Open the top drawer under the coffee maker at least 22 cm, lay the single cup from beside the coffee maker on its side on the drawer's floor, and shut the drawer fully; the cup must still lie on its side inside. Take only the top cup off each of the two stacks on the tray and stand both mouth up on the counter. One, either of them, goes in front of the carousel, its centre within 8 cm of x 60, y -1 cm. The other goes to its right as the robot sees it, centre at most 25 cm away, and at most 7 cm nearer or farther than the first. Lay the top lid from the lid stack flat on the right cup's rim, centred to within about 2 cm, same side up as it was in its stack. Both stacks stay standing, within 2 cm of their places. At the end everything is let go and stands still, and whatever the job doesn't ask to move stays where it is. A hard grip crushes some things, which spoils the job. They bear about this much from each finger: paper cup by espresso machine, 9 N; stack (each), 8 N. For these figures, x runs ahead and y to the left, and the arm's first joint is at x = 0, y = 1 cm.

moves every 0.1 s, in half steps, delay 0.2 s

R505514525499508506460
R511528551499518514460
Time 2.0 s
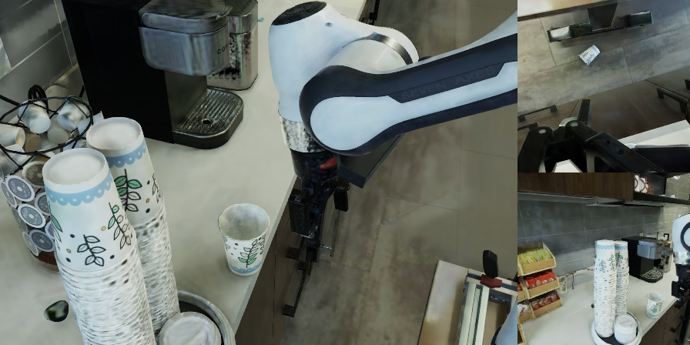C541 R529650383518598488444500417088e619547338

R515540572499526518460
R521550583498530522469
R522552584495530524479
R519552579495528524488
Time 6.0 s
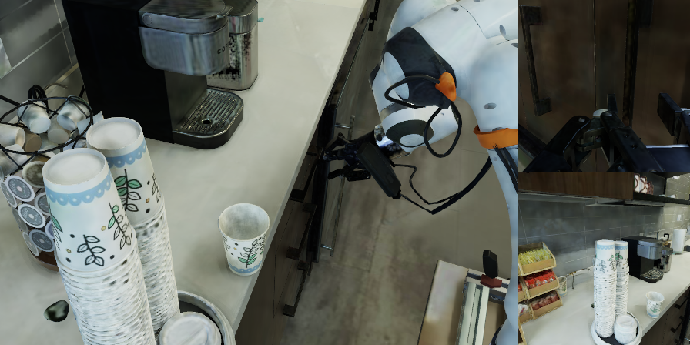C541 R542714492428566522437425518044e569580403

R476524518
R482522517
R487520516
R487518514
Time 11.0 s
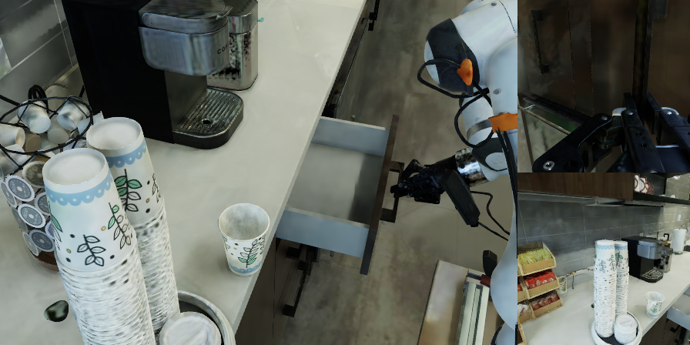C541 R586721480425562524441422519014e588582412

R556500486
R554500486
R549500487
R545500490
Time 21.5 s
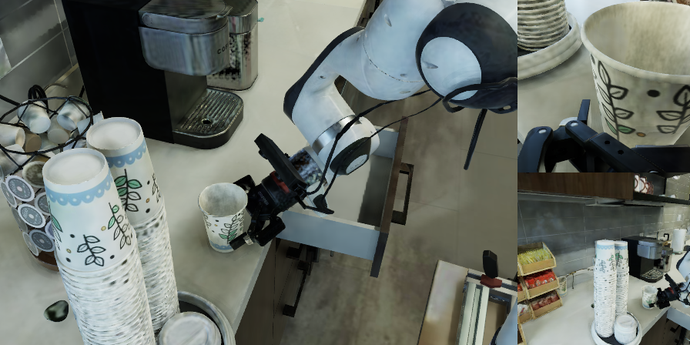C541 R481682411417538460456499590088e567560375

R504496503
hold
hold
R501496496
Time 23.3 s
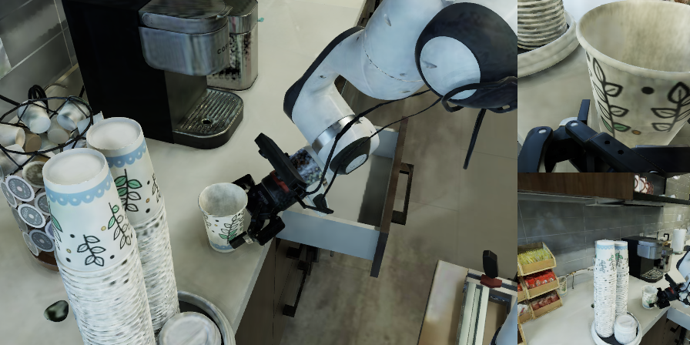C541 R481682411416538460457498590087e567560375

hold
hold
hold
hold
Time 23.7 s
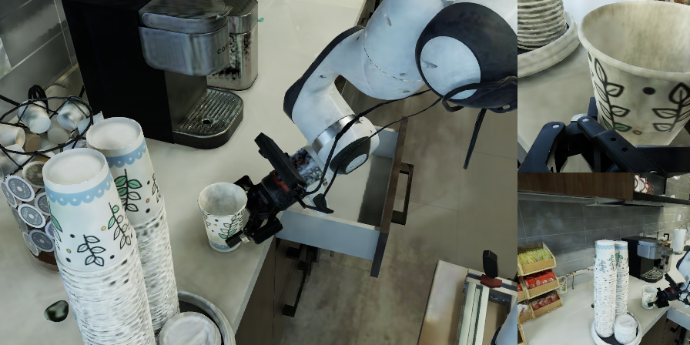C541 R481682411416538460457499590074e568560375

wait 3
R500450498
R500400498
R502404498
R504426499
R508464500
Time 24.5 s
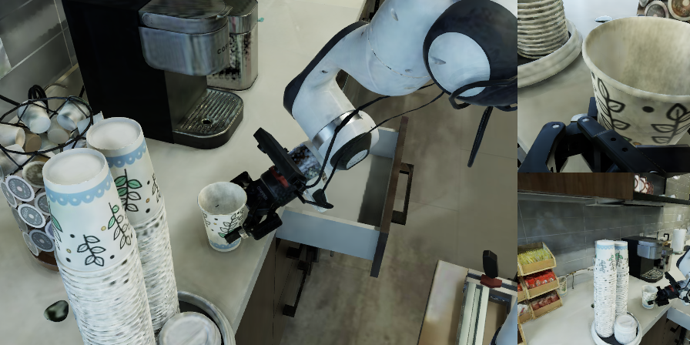C541 R480676411417537459456500590074e570558374

R511496498
R508512500503502494500
R506514501503502494500
R502508502
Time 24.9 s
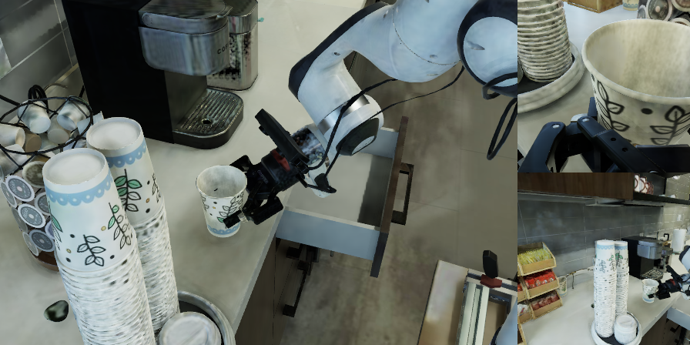C541 R481668411416536460457500590074e576554370

hold
hold
R496498499
R496498499
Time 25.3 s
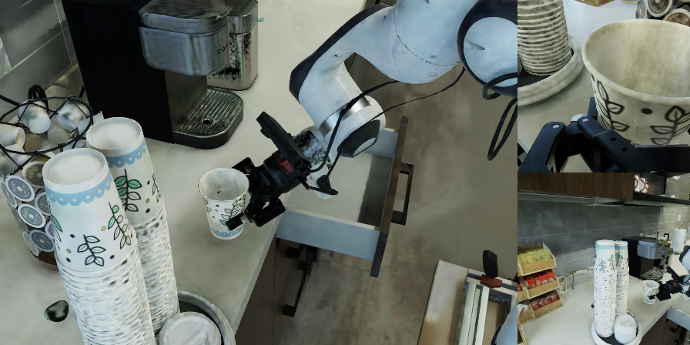C541 R482670411416538461457500590074e576554370

R498498502
hold
hold
hold
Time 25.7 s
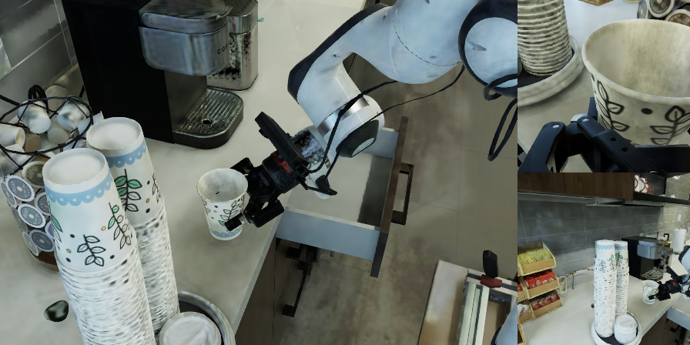C541 R481670411416538461457499590074e576554370

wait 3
R520500522510494492500
R543500543520488483500
R547496552522488482500
R553490561524486480500
R557492562525486478500
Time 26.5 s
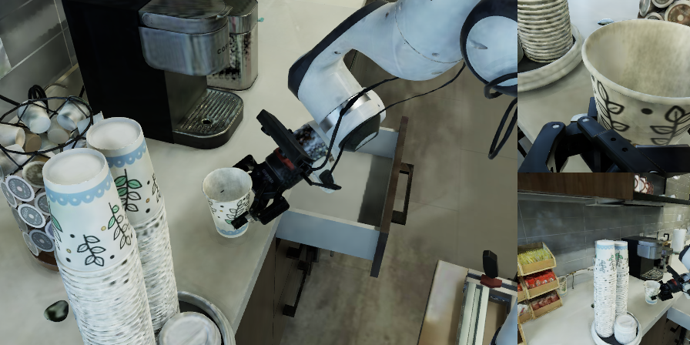C541 R485671414420544460454496588074e577554370

R553496555522486480500
R556498558522486480500
R560500560525486478500
R554500555522486480500
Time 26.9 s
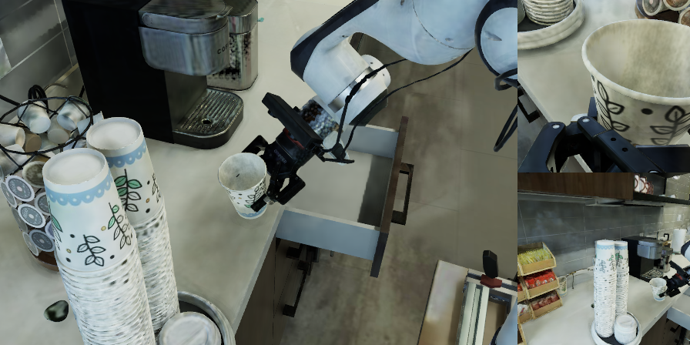C541 R493670423428558461446490584074e580552369

R558498558523486478500
R562498561525484476500
R555500553520486479500
R558500556523486478500
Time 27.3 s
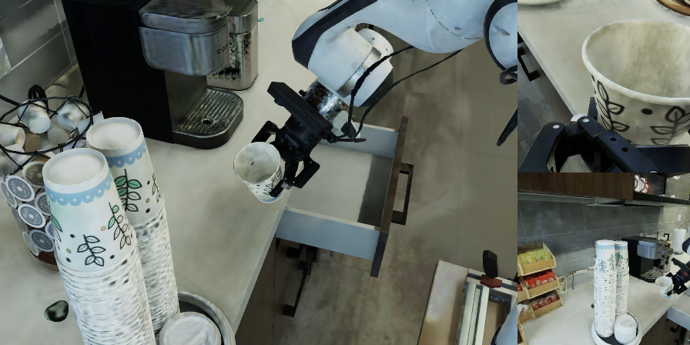C541 R502670432439571464439486578074e582551369

R562502559523484476500
R557504554520486479500
R558502556523486478500
R564502559525484476500
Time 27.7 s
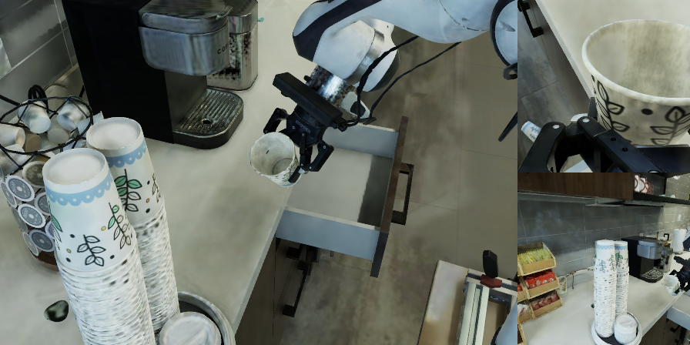C541 R511669441450582470431484571074e584551369

R557502552520486479500
R559502554523486478500
R564502557523484476500
R560504550521486478500
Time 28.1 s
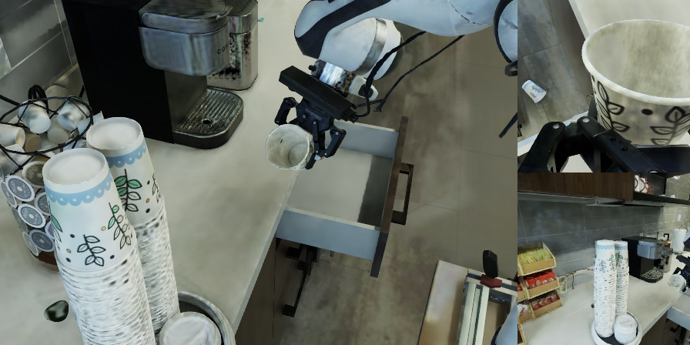C541 R520669451463591480424483562074e585551369

R561504553521484478500
R566504558523484476500
R560506550521484478500
R563504553521484478500
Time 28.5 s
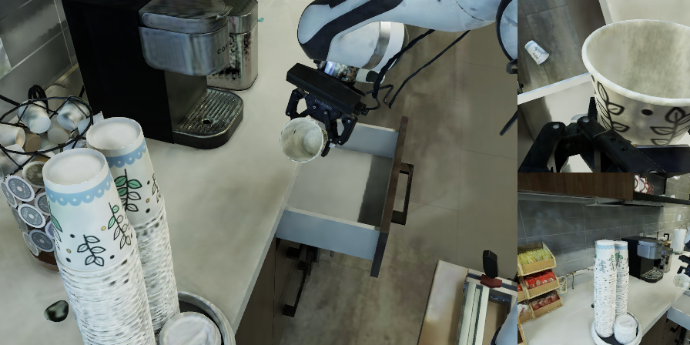C541 R528668459474596489418484555074e586551369

R567506556523484476500
R561506551521486478500
R563510551521484476500
R567518554523482474500
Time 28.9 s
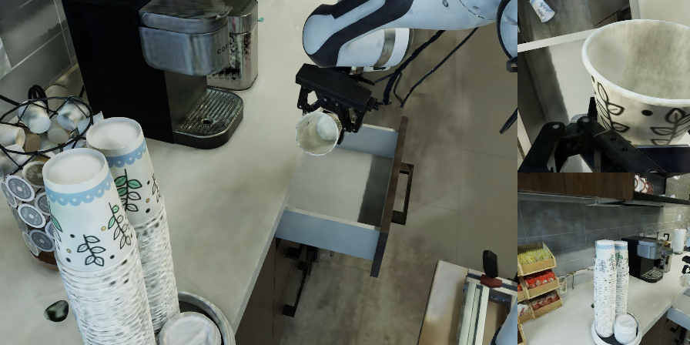C541 R537668468485599500412487546074e586550369

R562522547519484477500
R563546543519486477500
R561566542517486477500
R565584545517486475500
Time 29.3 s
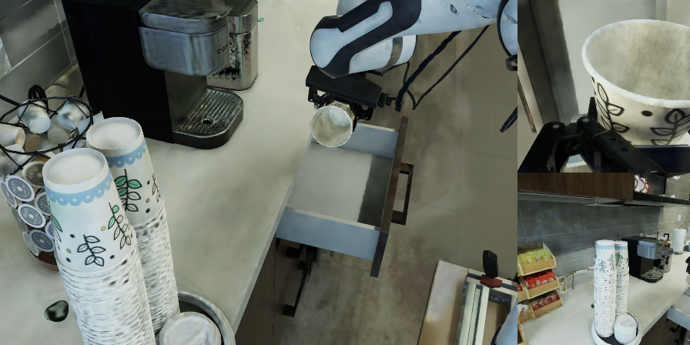C541 R545667477495599513408490538074e586551369

R554602537512488478500
R545614529510490482500
R539620522507490485500
R532600514503492486500
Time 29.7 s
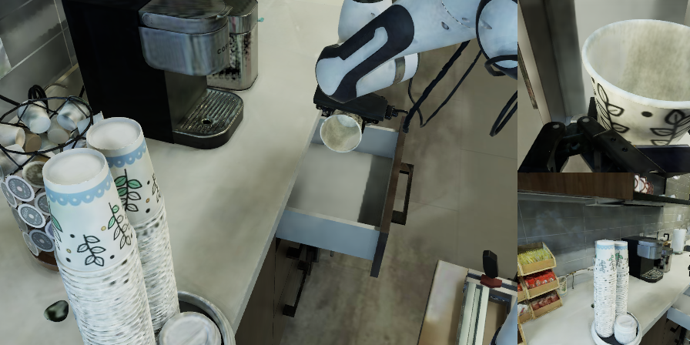C541 R551675483502597523406495533074e582553372

R525604507498492491500
R518606503495494495500
R514616501494494497500
R515600499494496497500
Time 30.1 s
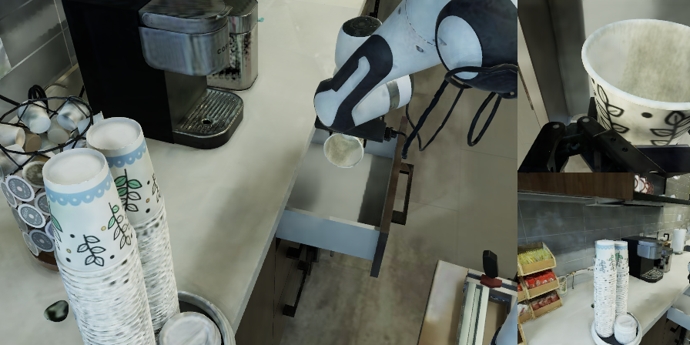C541 R554687486507596527405498531074e574558378

R515606499494496497500
R513610498494496497500
R510616500494496497500
R512604502494496497500
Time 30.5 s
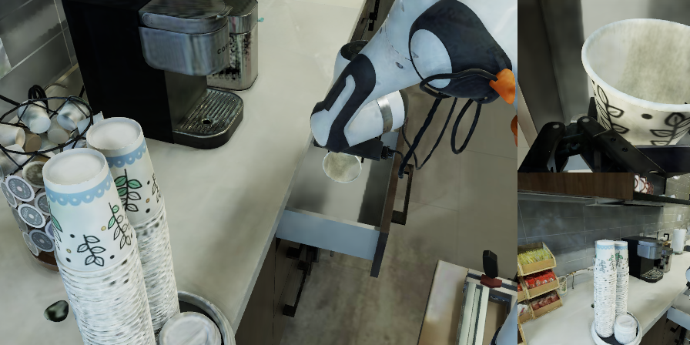C541 R555699485507596527405498531074e569563383

R512598502494496497500
R512590502494496497500
R512582502494496499500
R512574500492496498500
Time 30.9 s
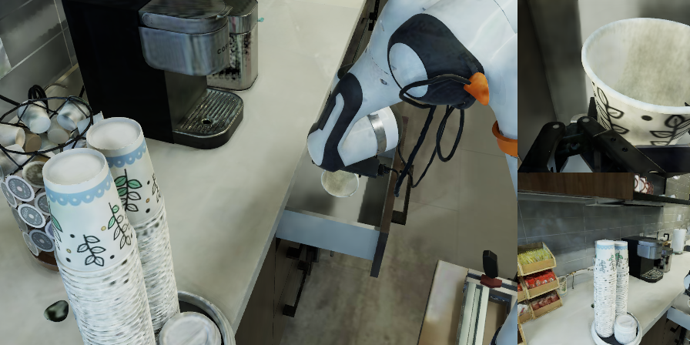C541 R555710485507596528405498531074e566569389

R512568500492496498500
R513560498492496498500
R511556498494496499500
R511554496494496499500
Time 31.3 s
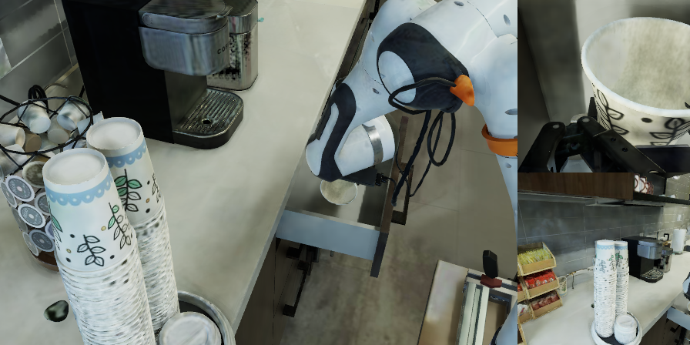C541 R555716486507596528405499531074e564573392

R511554494492496498500
R512554492492496498500
R514552491492496498500
R516548489492496498500
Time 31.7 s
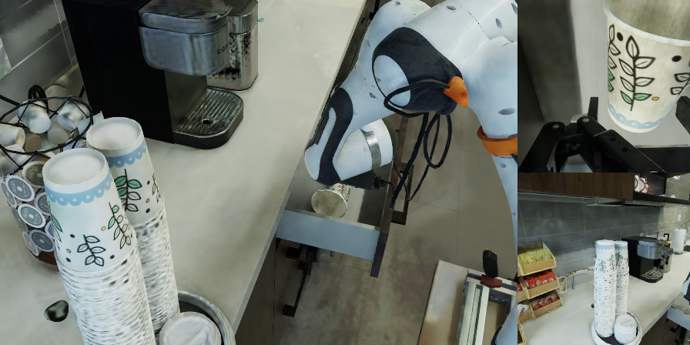C541 R554719487507596528405498530074e563575394

R518546489490498498500
R519542487490498498500
R516540489492498498500
R514536489492496498500
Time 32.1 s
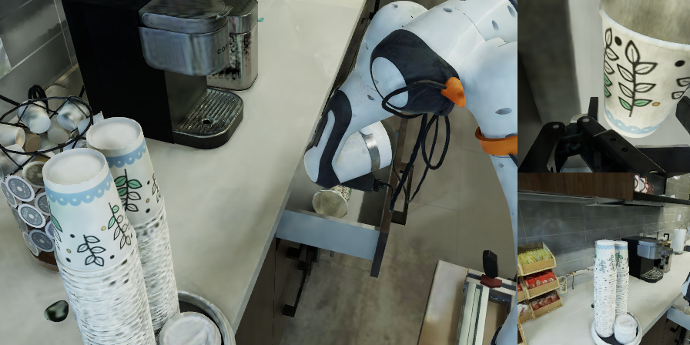C541 R554721487507596529405498530074e563576395

R512534490492496498500
R512530492492496498500
R509522496
R504512499
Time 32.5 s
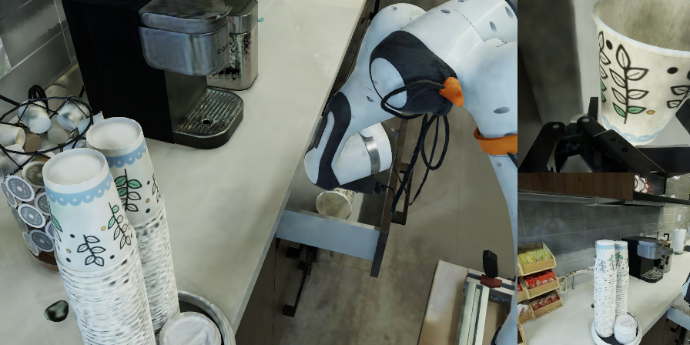C541 R556724486507596526404499530074e563578396

hold
R496496497
R497494495
R499496494
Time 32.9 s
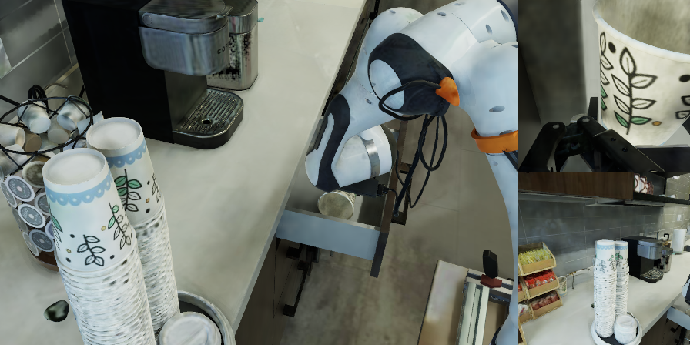C541 R556726486507596526404500529074e563579398

R501496494
R501496494
R501494496
R501494496
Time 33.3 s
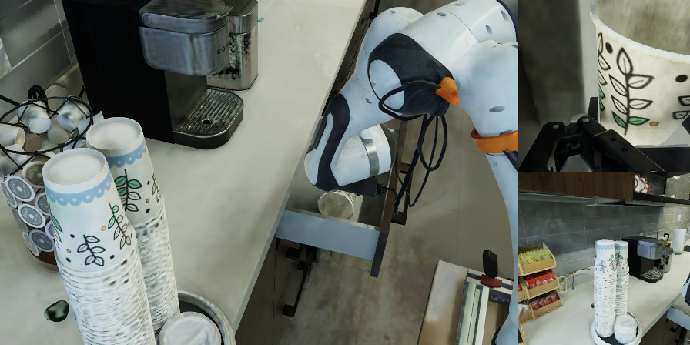C541 R556726486507597525404500529074e563579398

R501494496
R501494496
R501494496
R501496496
R503498496
R503500496
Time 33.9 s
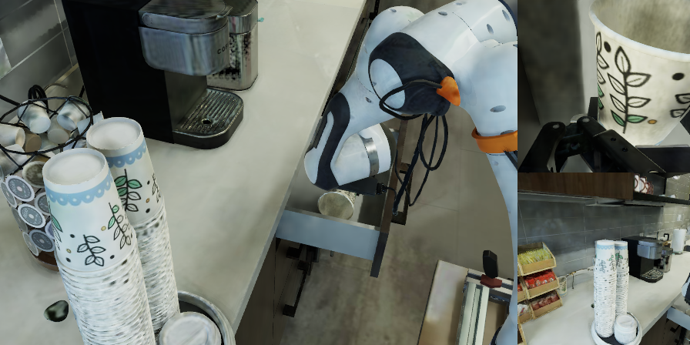C541 R556726486507597525404500529074e563579398

R503500496
hold
hold
hold
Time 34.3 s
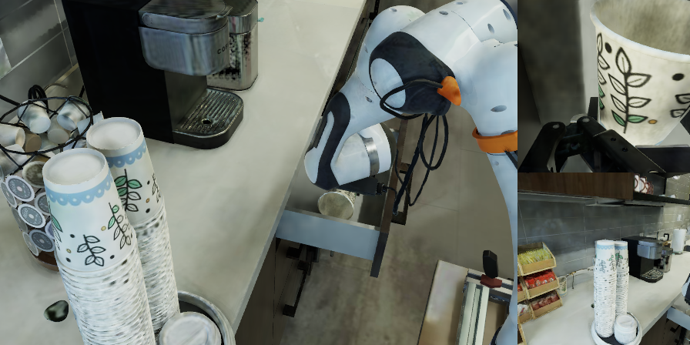C541 R556726486507597525404500529074e563579398

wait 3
R502500500502500498513
R502498500502500500513
R500452500502500500511
R500404502
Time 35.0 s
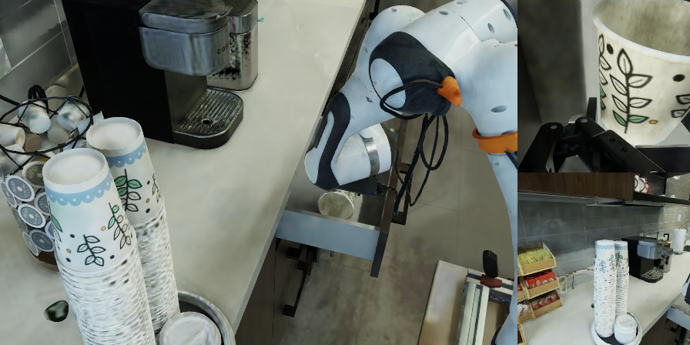C541 R556725485507597525404500529081e563578397

R498362500
R497336493
R516334481495500505500
R540342473494500511500
